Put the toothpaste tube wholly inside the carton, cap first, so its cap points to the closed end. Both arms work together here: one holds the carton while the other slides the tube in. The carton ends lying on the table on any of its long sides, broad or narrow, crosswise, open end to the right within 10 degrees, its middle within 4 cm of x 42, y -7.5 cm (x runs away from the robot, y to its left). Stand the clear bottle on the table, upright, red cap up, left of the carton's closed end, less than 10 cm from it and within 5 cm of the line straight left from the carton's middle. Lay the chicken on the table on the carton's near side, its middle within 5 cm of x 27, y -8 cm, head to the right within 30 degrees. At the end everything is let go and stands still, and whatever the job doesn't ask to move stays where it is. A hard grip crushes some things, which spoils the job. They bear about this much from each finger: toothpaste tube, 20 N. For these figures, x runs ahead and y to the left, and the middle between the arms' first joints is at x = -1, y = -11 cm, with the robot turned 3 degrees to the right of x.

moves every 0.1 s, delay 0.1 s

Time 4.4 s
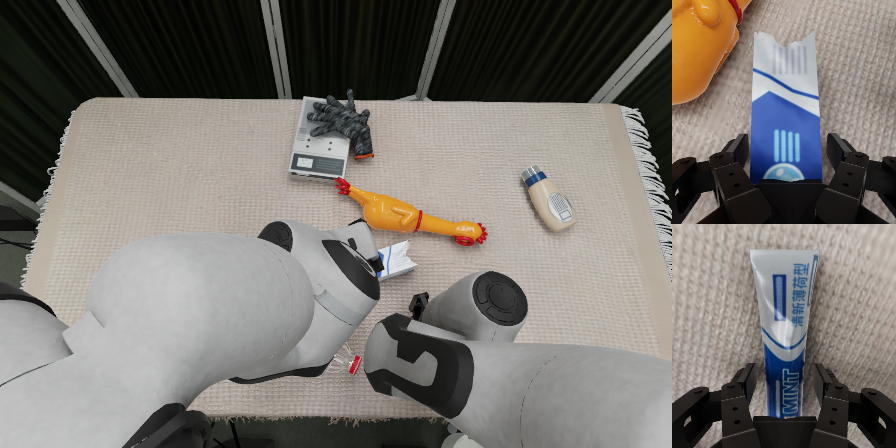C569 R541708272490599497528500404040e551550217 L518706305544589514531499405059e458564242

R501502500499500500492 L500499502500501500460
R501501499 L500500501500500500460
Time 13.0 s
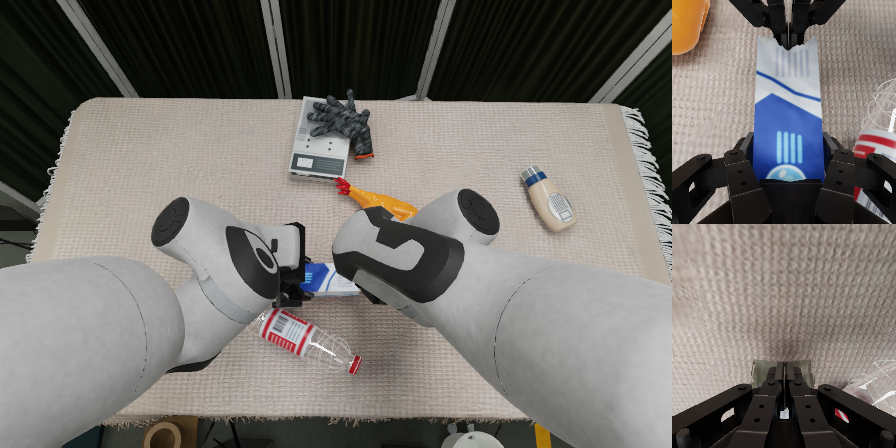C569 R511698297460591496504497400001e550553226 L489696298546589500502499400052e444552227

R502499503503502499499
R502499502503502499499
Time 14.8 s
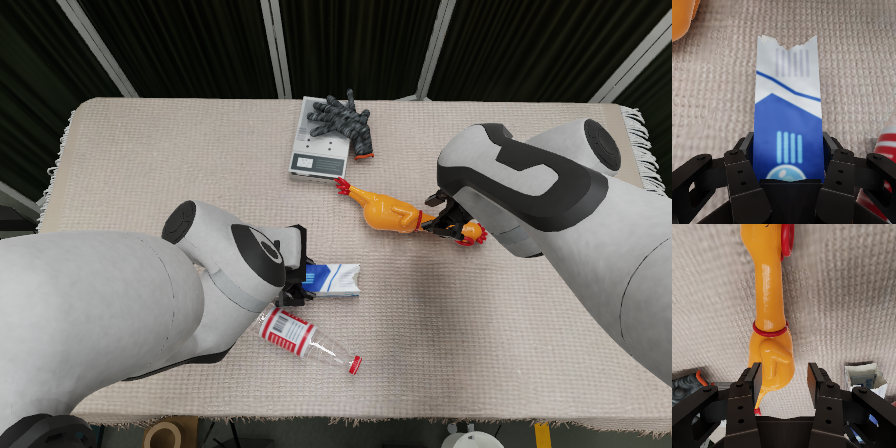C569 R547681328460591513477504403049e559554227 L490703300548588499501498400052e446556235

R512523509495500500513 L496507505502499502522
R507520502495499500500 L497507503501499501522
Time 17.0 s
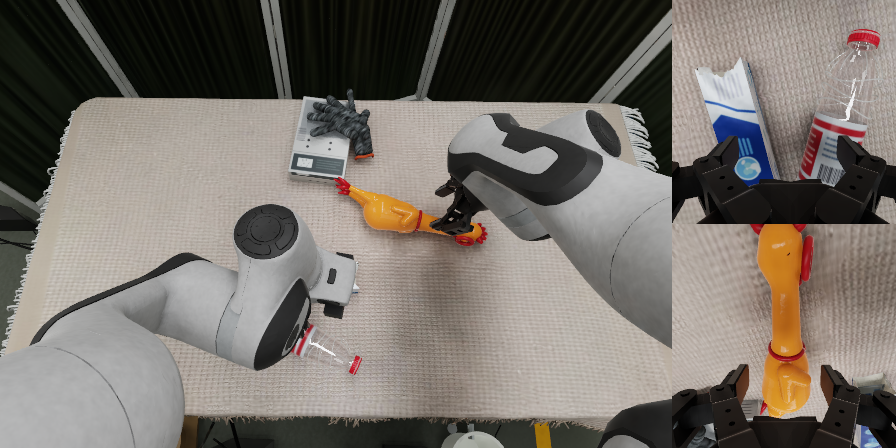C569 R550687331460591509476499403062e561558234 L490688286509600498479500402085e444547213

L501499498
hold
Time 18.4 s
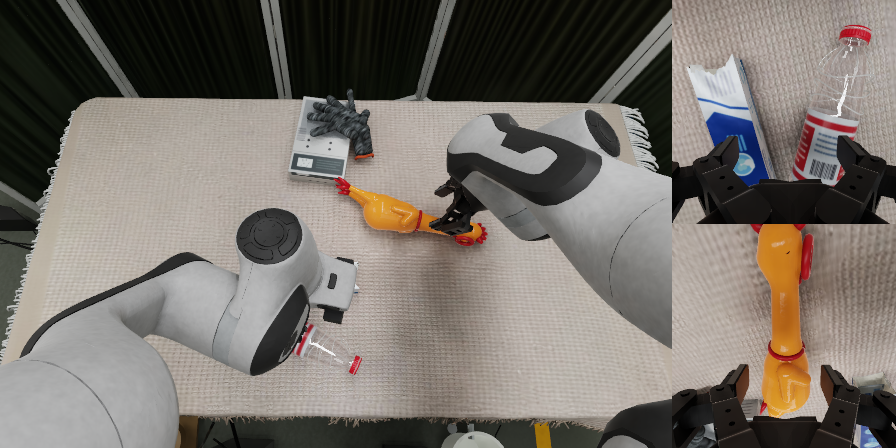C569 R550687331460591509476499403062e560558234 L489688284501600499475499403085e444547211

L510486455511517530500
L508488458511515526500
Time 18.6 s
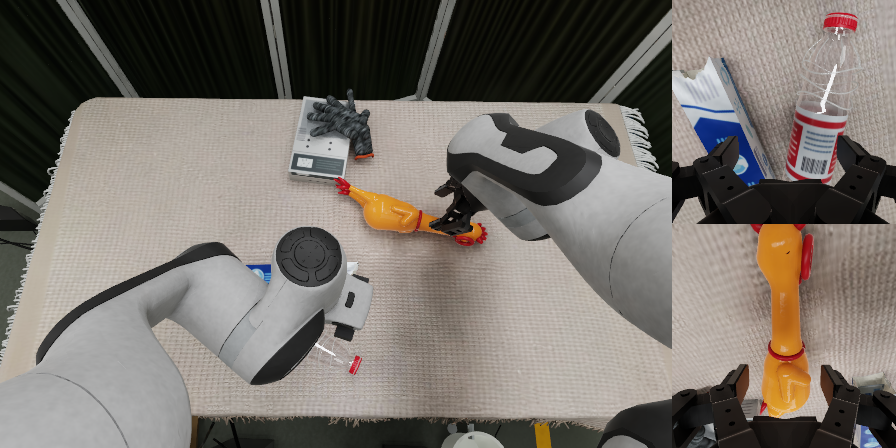C569 R550687331460591509476499403062e560558234 L491688278486599503465498406085e445546209

L504492465511512522500
L499502479508507513500
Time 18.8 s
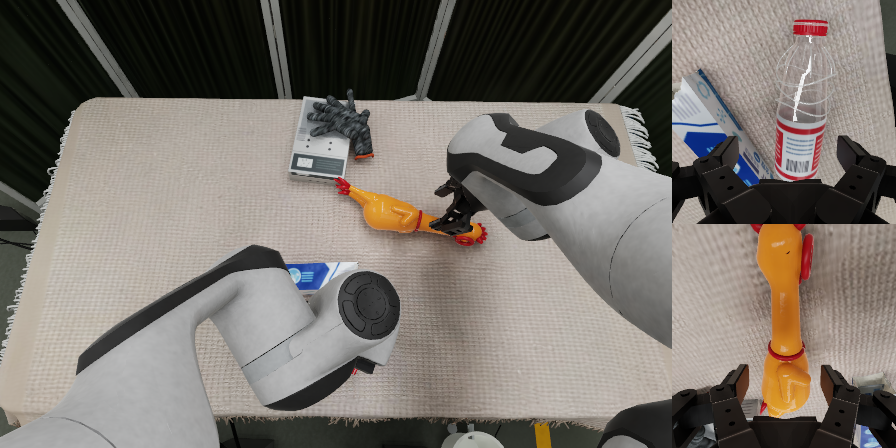C569 R550687331460591509476499403062e560558234 L493686272474596510458499409085e446546206

L494512489505503507500
L493512495502500503500
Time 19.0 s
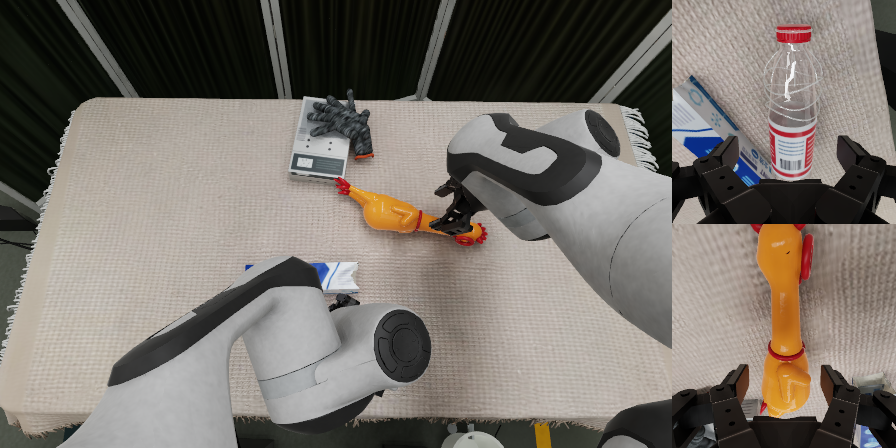C569 R550687331460591509476499403062e560558234 L493687270470594515455500411085e447546206

L495510497
L497506498
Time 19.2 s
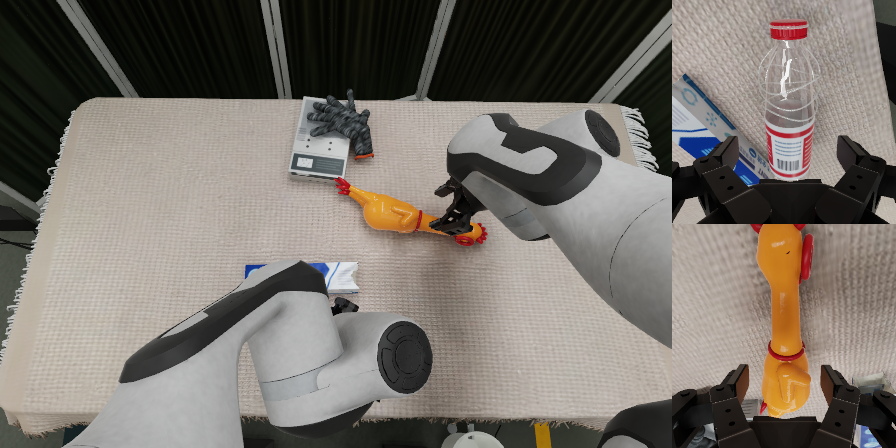C569 R550687331460591509476499403062e560558234 L492689269469594515455500411085e447546207

L499503499
hold
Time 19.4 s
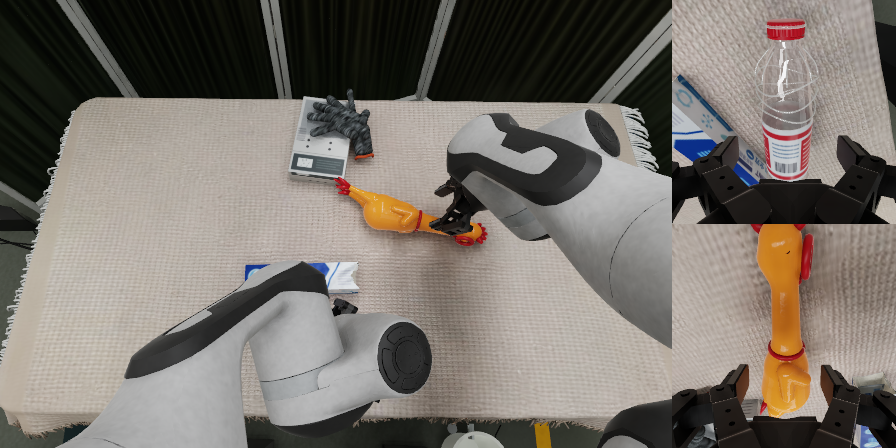C569 R550687331460591509476499403062e560558234 L492689269468594515455499411085e447546207

hold
R499508499 L498509501
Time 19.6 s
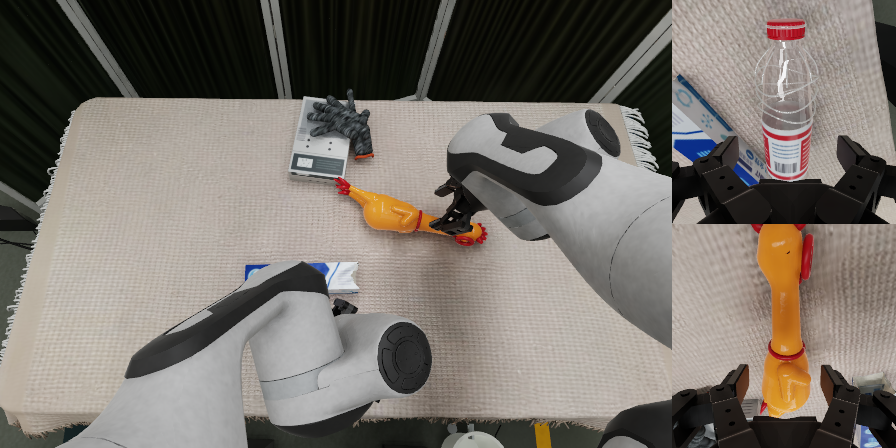C569 R550687331460591509476499403062e560558234 L492689269468594515455499410085e448547207

R497517499500499500500 L497517501
R497534499 L498534500
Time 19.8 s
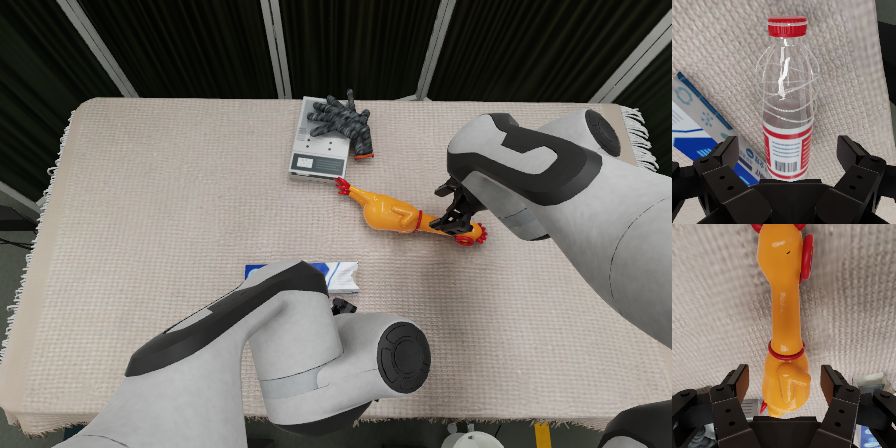C569 R550687330460591509476499403062e560558234 L491690270468593516456500410085e448547208

R497551500 L500549498
R498555501 L501550497
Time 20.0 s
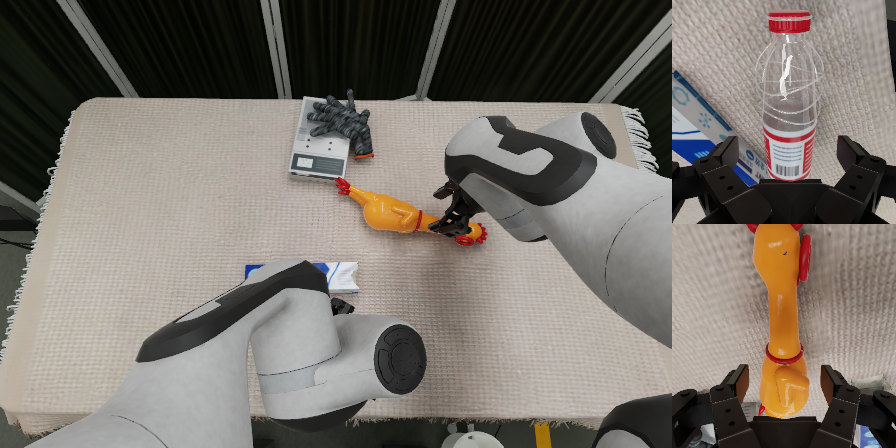C569 R549692330460592508476498403062e560559236 L490695270468593517455501411085e450548213

R499552502 L503546497497499498500
R501535505 L505531500498499498500
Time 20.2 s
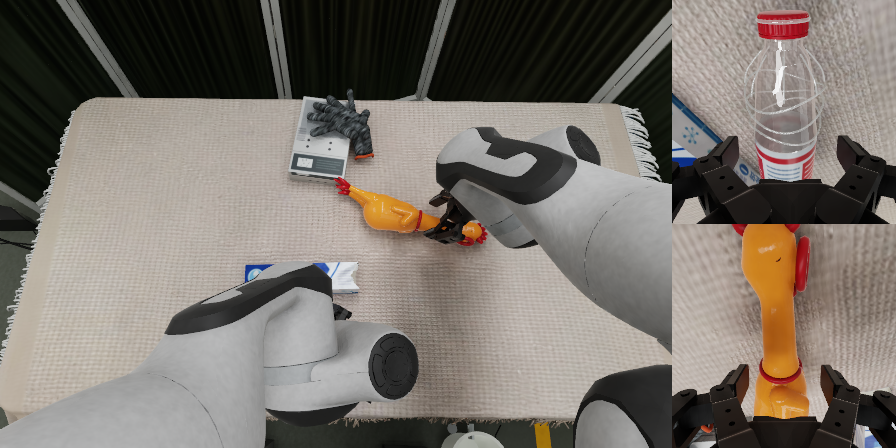C569 R549700328461592507476497403062e560562240 L489702268467593516455500411085e452550219

R501520508503499501500 L506517504
R501508511504499501460 L507507506
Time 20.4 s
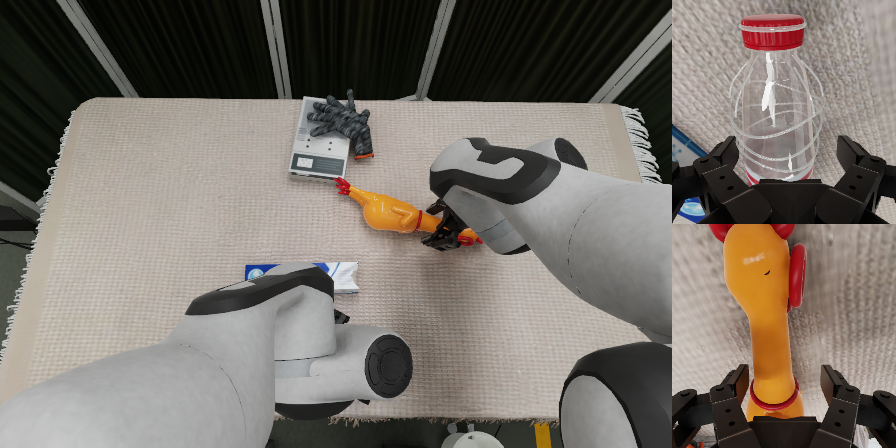C569 R549704328462592506476497403062e560564242 L489706268467593515456499410085e453552222

R501504511504499502460 L507501506
R500503509504499502460 L506500505500500498460
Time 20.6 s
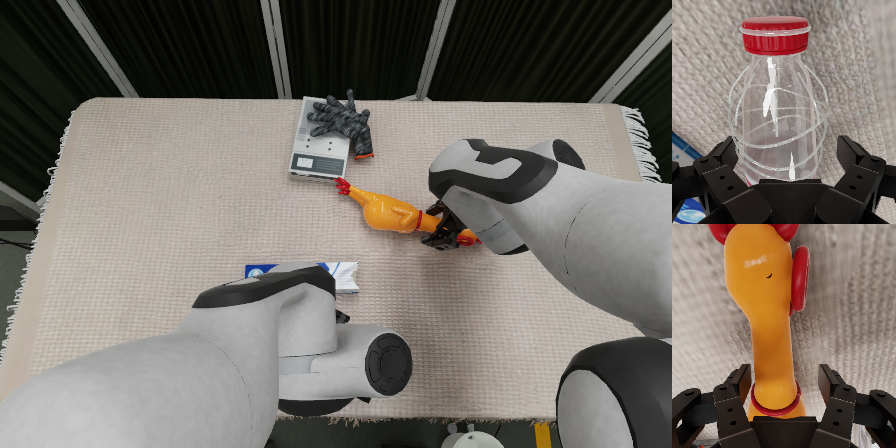C569 R549703328462592507476498403049e560564242 L490706269468593515456499410085e454552223

R500505507503499502460 L505500504500500498460
R501506505502499501460 L503501502500500499460
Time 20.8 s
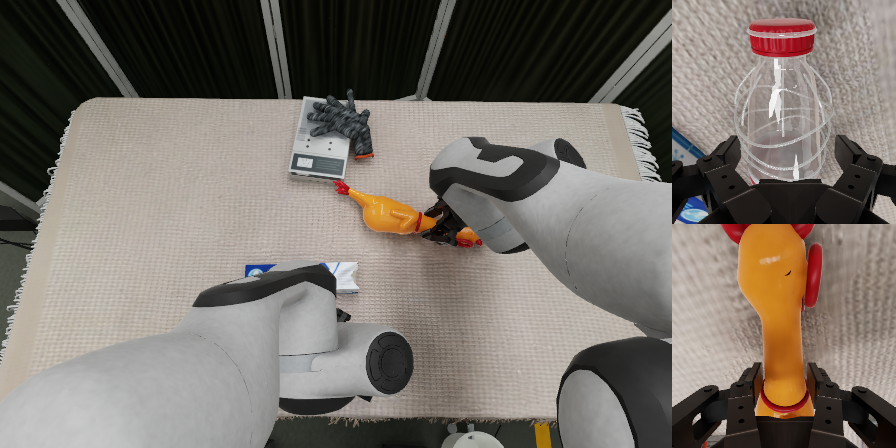C569 R549703329461592508476498403036e560564242 L490706269468594515456500410077e454552223

R501506504501499501468 L502501501500500499460
R501506504501499500469 L501501500499500500460
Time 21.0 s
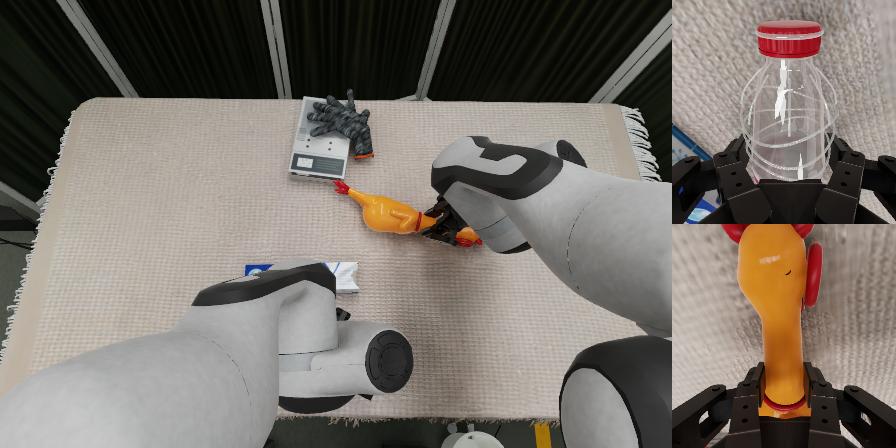C569 R549703329460591509476499403031e561564242 L491706270469594515456500410063e454552224

R501505503501499500469 L501502499499500500460
R501504503 L500493500499500499460
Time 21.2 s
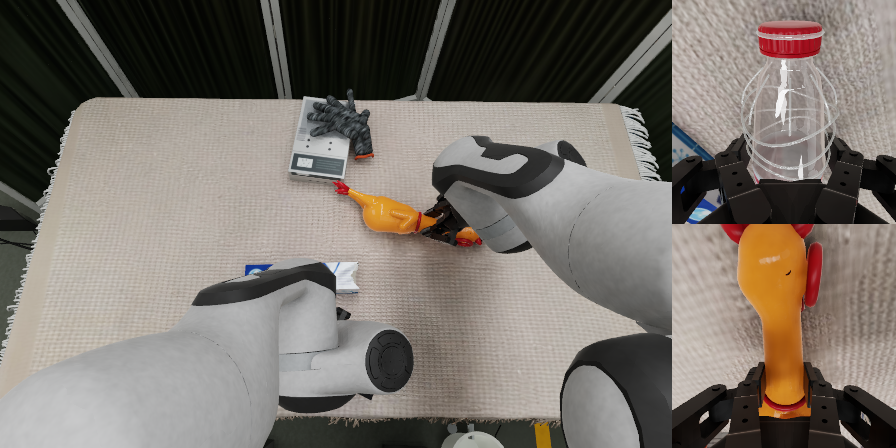C569 R549703330460591509477499403031e561564243 L491706270469594515456500410062e454552224

R501504503 L499484500499500499460
R501504502 L492467504496499493490
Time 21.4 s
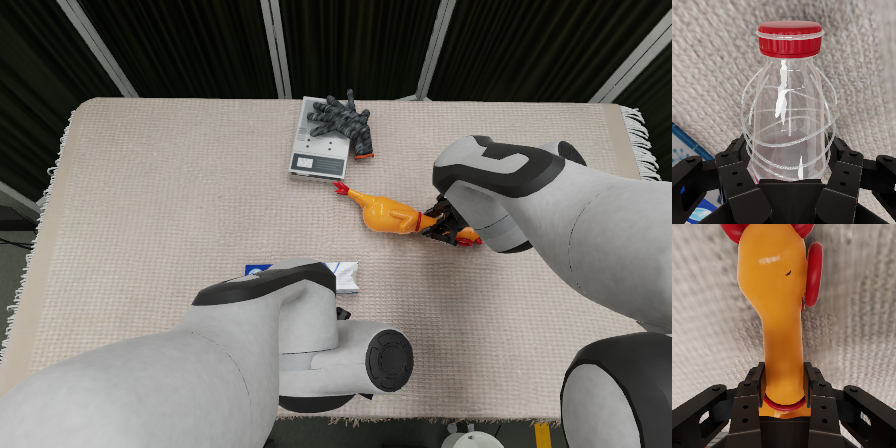C569 R549704330459591509477500403031e561565243 L491706270469594515457500410062e453552223

R501504502 L485450508494498487490
R500499501 L475440512493497482490
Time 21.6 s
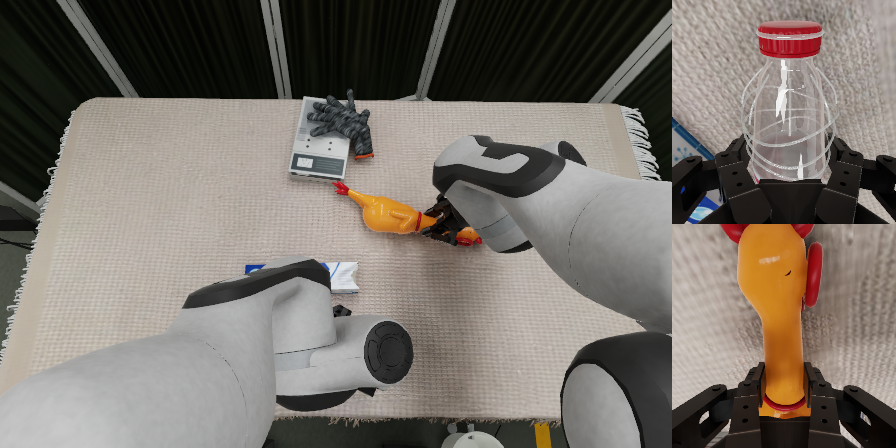C569 R549704330459591509478500403031e561565243 L492702271474596510459498409062e451550220

R500494500 L466436512494497480490
R497488497 L460438510494498478490
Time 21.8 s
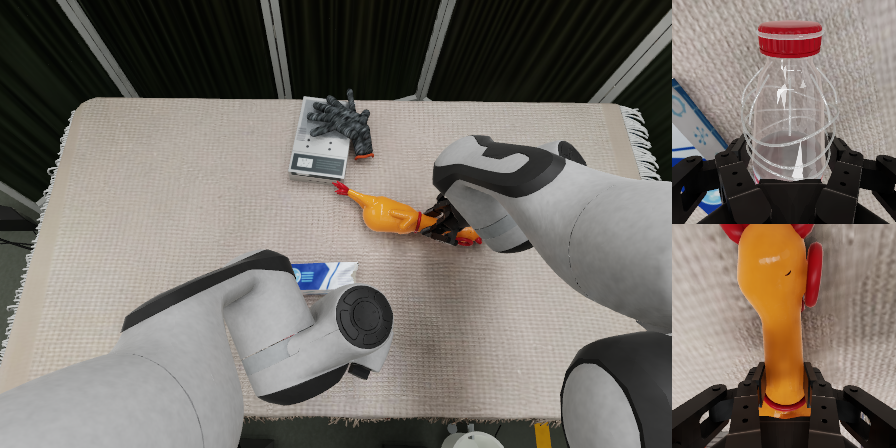C569 R549704330459591509478500403031e561565243 L490696274481598505461497408062e448548215

R494481493 L460442508494498476490
R486472481500498499490 L458445507492497472490
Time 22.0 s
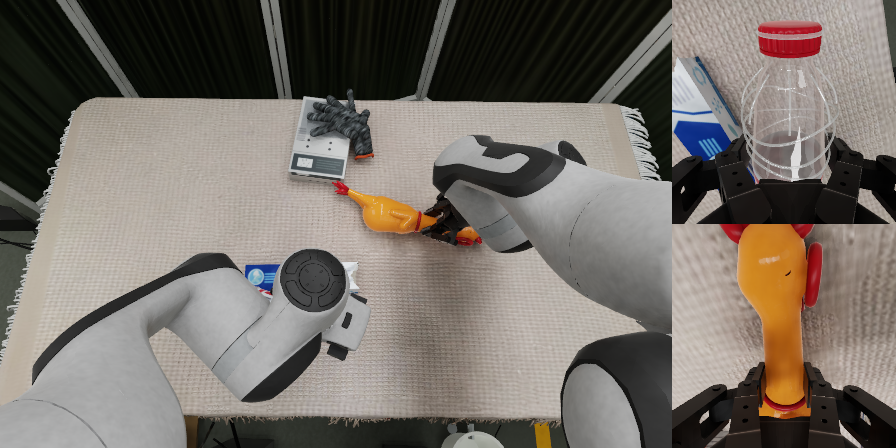C569 R549703330459591509478500403030e561565243 L485687278493600501463498407062e443546206

R478463468499497499490 L458447506489496469490
R466458447499495499490 L458456508487496462490
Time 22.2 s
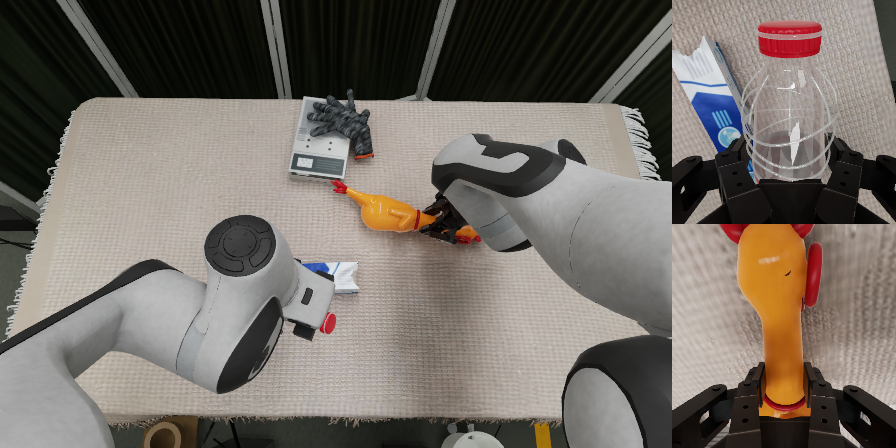C569 R547701330459591510479501402030e561563241 L476678282510599496468500405062e436544199

R458455428498493499490 L460465512487496456490
R452458414498492498490 L462478518487495452490
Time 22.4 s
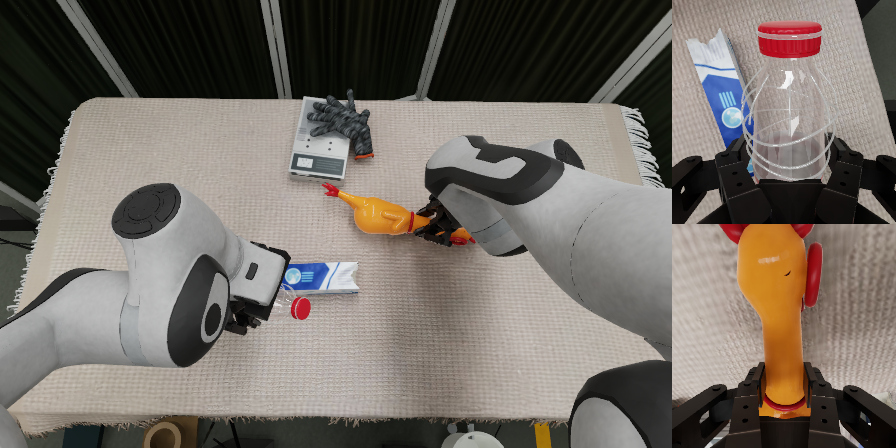C569 R541697324458590508483501401030e559559236 L467673285530595490472499404062e431544197

R450462407498493498490 L462488523488495450490
R451471404498494498490 L462497529489495450490
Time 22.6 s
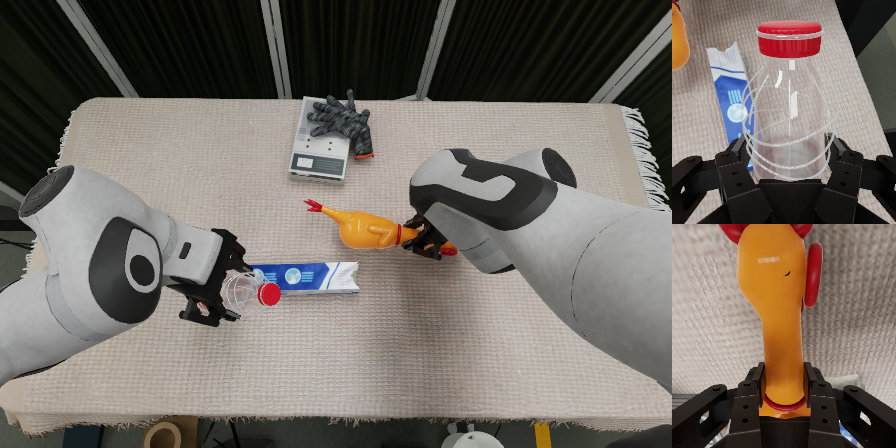C569 R532692314458590505489501401030e557554228 L460670286553584486477499403062e429545202

R453479404499494498490 L461504535491495450490
R455490406499494498490 L465509537493496455490
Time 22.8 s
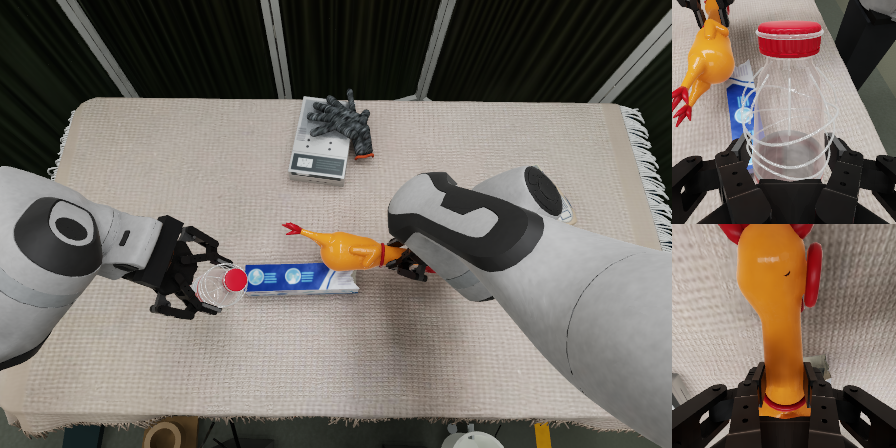C569 R524690303457590503494500400030e554551220 L452670290572568485481498402062e428547213

R456498407500494498490 L470512537495497459490
R458506410500493498490 L483514530497500469490
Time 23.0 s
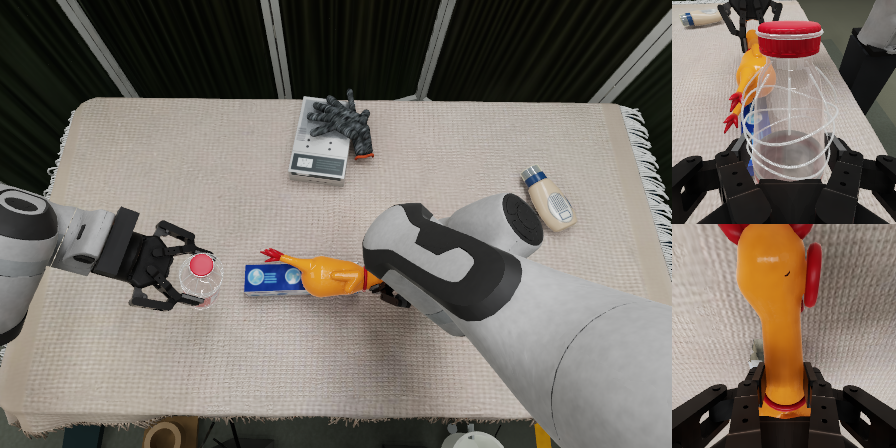C569 R515690291457590501497499400030e552548214 L445672294584552486485497401062e428552228

R460512413500492498490 L494512523499501478490
R467515423501493498490 L504504517501502485490
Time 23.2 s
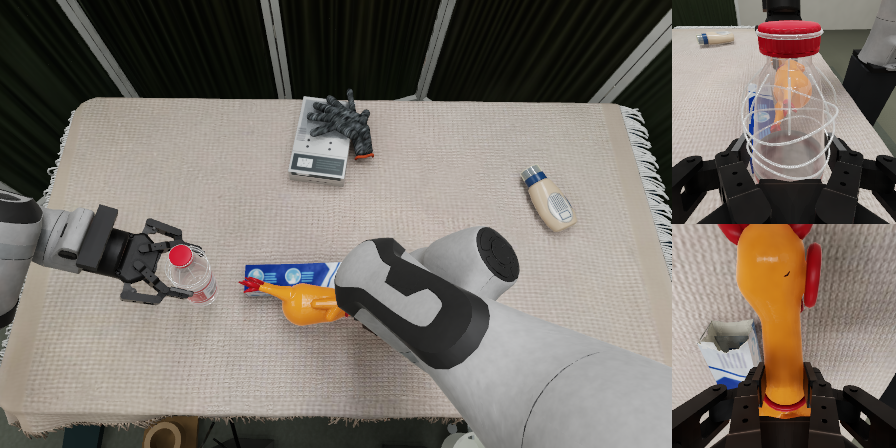C569 R507693279457590499501499400030e549548210 L441677296589543486486496401062e428558239

R473515433501494498490 L511494513503502489490
R485513453501496498490 L513486511504502491490
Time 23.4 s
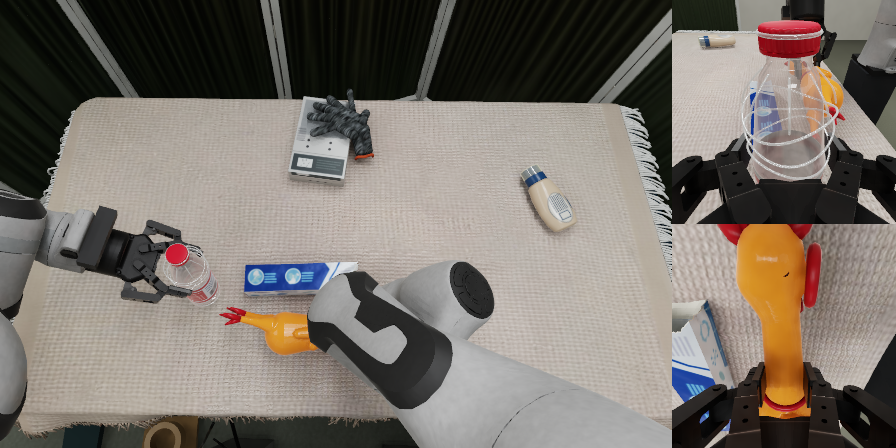C569 R501696269458591498504499400030e547547208 L441680297590540485485495401062e428562245

R494512469501497498490 L512482509504501492490
R502508483 L511481507504501492490
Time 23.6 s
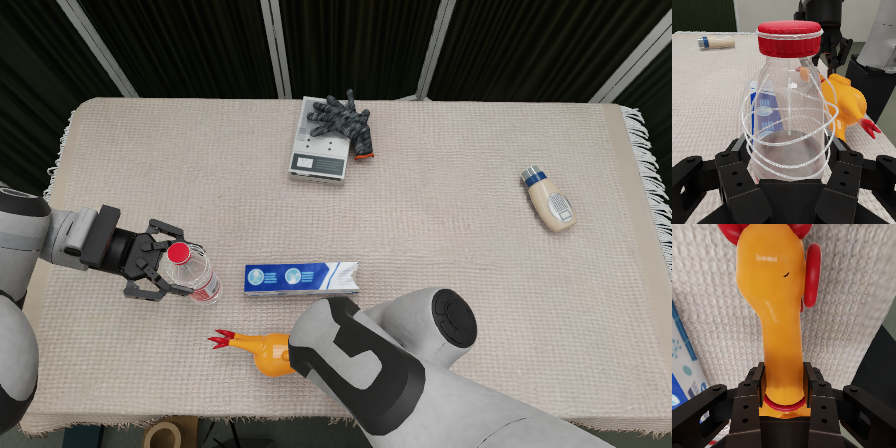C569 R498697264458591497506500400030e545547208 L441680298590540484485495401062e428563246

R506505490 L511482506504500492490
R506502493 L509486504504500494490
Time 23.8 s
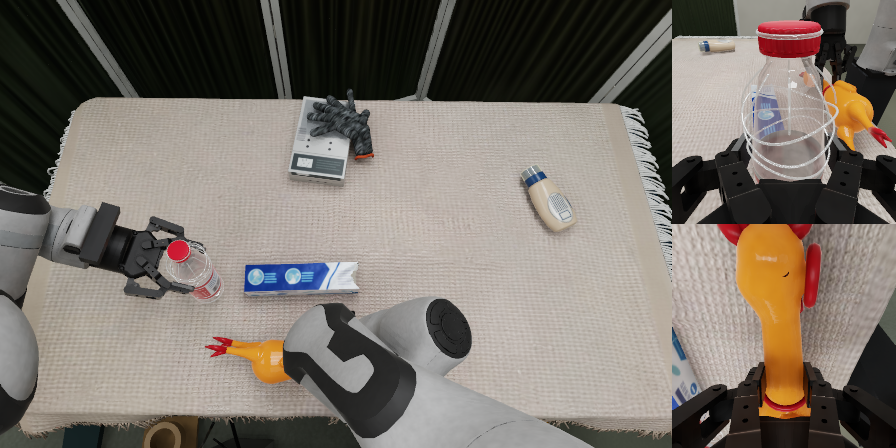C569 R498699263459591497507500400030e545548208 L442677299592537484484497401062e427563246

R505500494 L506490502503500496490
R504498495 L503494501
